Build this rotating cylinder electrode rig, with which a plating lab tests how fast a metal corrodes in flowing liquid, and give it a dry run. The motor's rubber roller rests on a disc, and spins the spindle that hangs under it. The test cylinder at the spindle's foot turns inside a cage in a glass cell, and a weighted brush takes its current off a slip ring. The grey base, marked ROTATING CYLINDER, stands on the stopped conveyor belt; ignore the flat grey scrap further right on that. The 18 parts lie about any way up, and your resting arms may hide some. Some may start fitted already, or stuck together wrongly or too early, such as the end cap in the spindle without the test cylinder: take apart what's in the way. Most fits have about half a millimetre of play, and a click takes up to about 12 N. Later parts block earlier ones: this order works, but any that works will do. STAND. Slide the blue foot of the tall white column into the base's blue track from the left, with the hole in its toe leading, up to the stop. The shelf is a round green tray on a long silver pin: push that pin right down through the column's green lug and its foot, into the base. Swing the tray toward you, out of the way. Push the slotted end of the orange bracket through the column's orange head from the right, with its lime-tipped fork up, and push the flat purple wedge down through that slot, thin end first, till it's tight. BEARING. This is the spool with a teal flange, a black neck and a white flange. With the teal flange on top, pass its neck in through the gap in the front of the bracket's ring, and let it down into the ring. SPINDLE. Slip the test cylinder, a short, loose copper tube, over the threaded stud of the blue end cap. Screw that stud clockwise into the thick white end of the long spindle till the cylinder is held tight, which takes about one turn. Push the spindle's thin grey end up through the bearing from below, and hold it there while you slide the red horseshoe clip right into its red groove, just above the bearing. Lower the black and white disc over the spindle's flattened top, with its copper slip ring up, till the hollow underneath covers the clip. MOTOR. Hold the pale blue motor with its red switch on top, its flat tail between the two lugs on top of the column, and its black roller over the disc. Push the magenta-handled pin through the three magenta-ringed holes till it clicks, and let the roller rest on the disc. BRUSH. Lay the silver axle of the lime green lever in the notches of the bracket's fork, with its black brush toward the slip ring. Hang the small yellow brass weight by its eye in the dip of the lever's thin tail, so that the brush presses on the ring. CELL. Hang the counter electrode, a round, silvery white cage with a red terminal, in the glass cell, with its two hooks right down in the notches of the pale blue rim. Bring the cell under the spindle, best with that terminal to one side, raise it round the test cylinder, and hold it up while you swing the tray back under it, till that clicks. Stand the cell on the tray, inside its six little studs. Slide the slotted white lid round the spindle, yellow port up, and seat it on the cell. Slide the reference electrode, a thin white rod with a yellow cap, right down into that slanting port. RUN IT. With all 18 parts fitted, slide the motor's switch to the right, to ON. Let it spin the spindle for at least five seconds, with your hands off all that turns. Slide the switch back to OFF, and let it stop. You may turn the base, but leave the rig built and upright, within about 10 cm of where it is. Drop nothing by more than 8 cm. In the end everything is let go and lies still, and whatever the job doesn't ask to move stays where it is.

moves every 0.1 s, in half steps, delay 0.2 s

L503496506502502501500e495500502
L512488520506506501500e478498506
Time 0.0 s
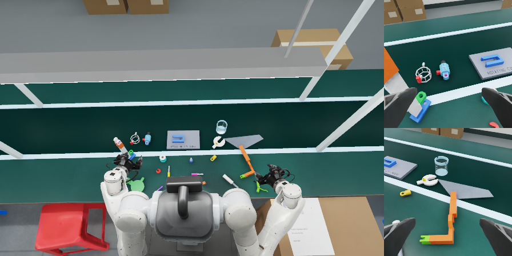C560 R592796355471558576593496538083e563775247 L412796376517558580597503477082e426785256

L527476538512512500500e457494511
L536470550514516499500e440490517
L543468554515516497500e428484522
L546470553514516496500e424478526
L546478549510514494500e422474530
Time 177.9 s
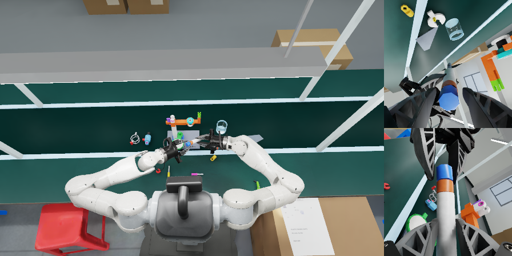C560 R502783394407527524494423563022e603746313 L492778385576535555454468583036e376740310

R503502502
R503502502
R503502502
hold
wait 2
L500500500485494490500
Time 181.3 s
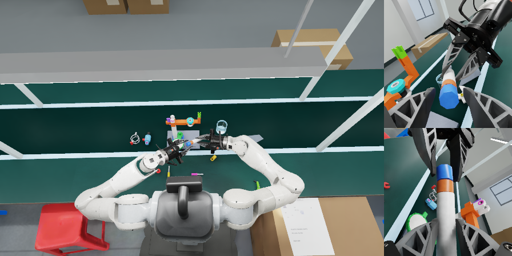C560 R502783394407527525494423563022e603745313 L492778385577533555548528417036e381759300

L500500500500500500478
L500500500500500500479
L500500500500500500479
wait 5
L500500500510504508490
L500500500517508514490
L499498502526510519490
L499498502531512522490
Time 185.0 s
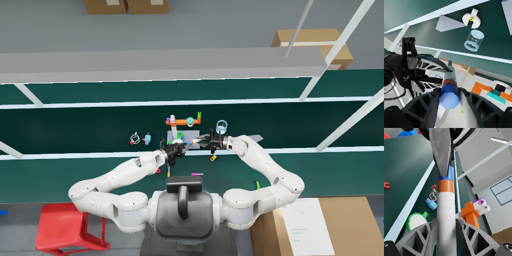C560 R502784394407527525494423564022e603745313 L493777385576532556435547560021e377748307

R500500500502500501520 L500500500496500495490
R500500500500500500516
hold
hold
hold
R526492494
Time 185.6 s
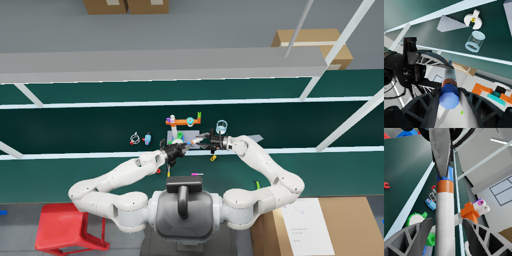C560 R502783394407527525495423563040e604744312 L493778385577532556436549559021e377748307

R551486487
R567486487
R564486483
R538492489
R512500495
hold
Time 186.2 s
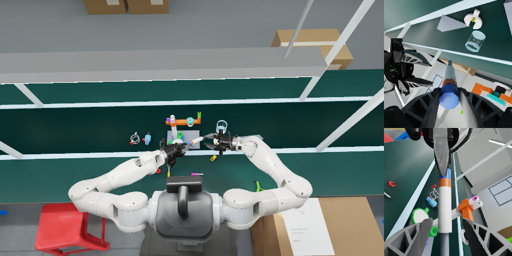C560 R515780391407527525495422563040e607739307 L493777385577532556436550559021e377748307

hold
hold
L501498503500500491490
L499496506501502482490
L497496510499504477490
L495496513499504472490
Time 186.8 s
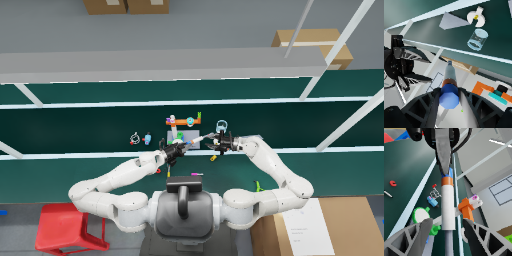C560 R515780391407527525495423563040e607738306 L493776386579526555441553560021e377749306

R499498502492502507500 L495492518502504460490
R497494501486504513500 L496492520501504453490
R496496503481506517500 L492496523500506450490
R496494503477508521500 L492494523500506450490
R495492504468510528500 L491496525500504450490
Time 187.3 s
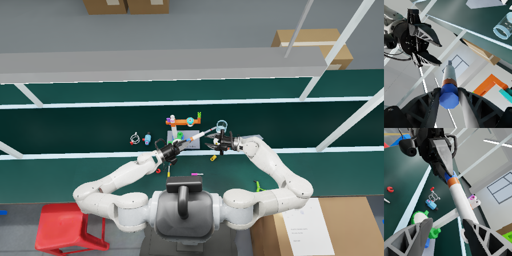C560 R514778391405521525503428570040e607739306 L492772389586492550469571564021e381756307

R495490504462510536500 L492494523500506450490
R494492503461512538500 L493498521501504457490
R494492503459512537500 L494498519502504464490
R492490502459510537500 L495498513500504475490
R492490502461512538500 L496500511498502483490
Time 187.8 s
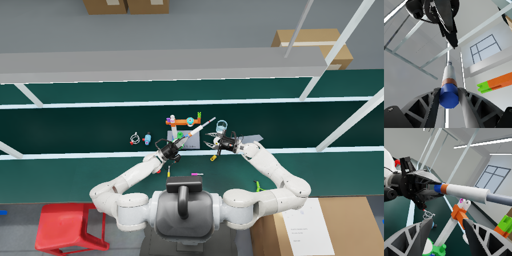C560 R513774392405499532530461587040e606742307 L491769394577455545505575566021e392768310

R492490502459512537500 L500502504500500491490
R490490501458510539500
R490488501460510539500
R489490499459510537500
R491490500459510537500
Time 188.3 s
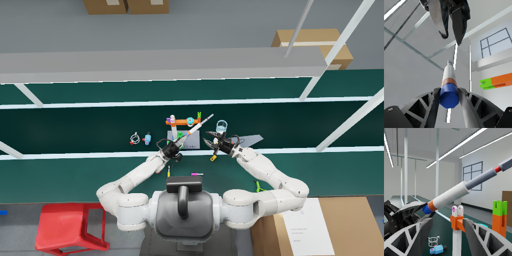C560 R512770394413480546545508589040e606744305 L490770395574450545511575566021e397772312

R491488500461510538500
R490490501461512538500
R488488500460510539500
R490486501460510539500
R490484501461510538500
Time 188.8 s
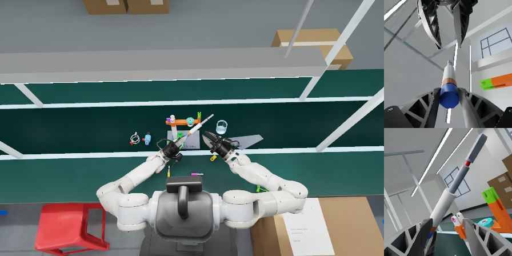C560 R511767395428472564543555572040e606746304 L490770395574450545511575566021e397772312

R489486499465508533500
R491488500470508529500
R493490501479506521500
R494492499486504513500
R497496501493502508500
